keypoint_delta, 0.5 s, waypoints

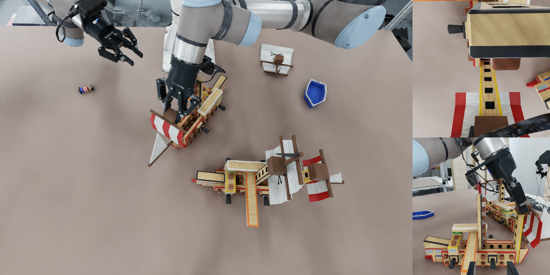R -220 480 515, 79 34 -50, -53 0 -85, 43. L -78 487 295, -27 87 -41, 83 0 -55, 41. Camera 704, 4 91 42, 100 -5 0

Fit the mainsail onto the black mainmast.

R500500500503500504498500496 L500497499515501491486501510
